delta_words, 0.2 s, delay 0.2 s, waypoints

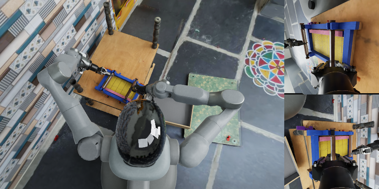R -58 1085 458, -62 72 31, -64 -70 32, 18. L -205 1109 578, 75 66 -8, -61 73 31, 18. Camera 1533, 2 93 36, 100 -2 0

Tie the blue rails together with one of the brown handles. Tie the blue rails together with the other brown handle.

R right 2 down 2 tipaway 0 close 18 L left 1 near 1 tipaway 0 close 18
